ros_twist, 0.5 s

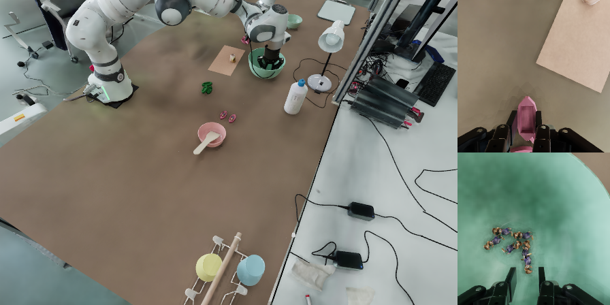R 595 -23 49, 0 16 -99, 93 36 6, 31. L 365 229 33, -27 -22 -94, -80 -49 35, 25. Camera 861 -1142 883, -21 53 -82, 89 45 6

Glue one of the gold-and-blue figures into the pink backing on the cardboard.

right_twist: {linear: {x: 0.000, y: 0.000, z: 0.000}, angular: {x: 0.00, y: 0.00, z: 0.00}}
right_gripper: {position: 0.031}
left_twist: {linear: {x: -0.035, y: -0.065, z: 0.000}, angular: {x: 0.14, y: -0.32, z: -0.57}}
left_gripper: {position: 0.000}
